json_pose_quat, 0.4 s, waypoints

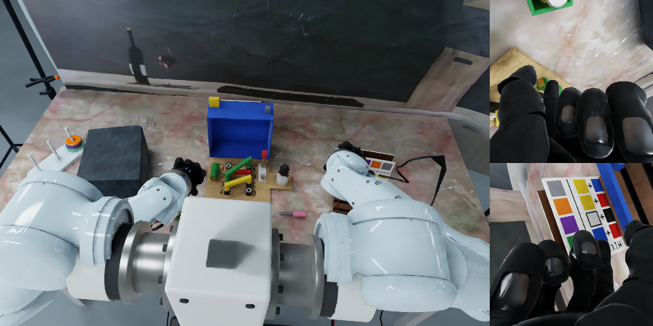R 440 -331 119, -4 -48 -88, -100 4 2, 22, tips -28 -126 201, -4 -157 188, -7 -127 124, 12 -123 117, 18 -112 91. L 391 131 79, 14 -22 -96, 99 6 13, 22, tips -6 131 209, 9 151 197, 4 121 123, 13 120 110, 28 119 94. Camera -191 -32 915, 64 2 -77, 7 -100 3
{"right": {"position": [0.440, -0.331, 0.119], "rotation": [0.186, 0.672, -0.697, 0.166], "gripper": 0.022, "thumb": [-0.028, -0.126, 0.201], "index": [-0.004, -0.157, 0.188], "middle": [-0.007, -0.127, 0.124], "ring": [0.012, -0.123, 0.117], "little": [0.018, -0.112, 0.091]}, "left": {"position": [0.391, 0.131, 0.079], "rotation": [0.130, 0.684, 0.717, -0.032], "gripper": 0.022, "thumb": [-0.006, 0.131, 0.209], "index": [0.009, 0.151, 0.197], "middle": [0.004, 0.121, 0.123], "ring": [0.013, 0.120, 0.110], "little": [0.028, 0.119, 0.094]}}

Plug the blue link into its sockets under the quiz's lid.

{"right": {"position": [0.441, -0.369, 0.106], "rotation": [0.197, 0.636, -0.726, 0.173], "gripper": 0.025, "thumb": [-0.027, -0.126, 0.201], "index": [-0.004, -0.156, 0.187]}, "left": {"gripper": 0.025, "thumb": [-0.005, 0.131, 0.209], "index": [0.009, 0.150, 0.197]}}
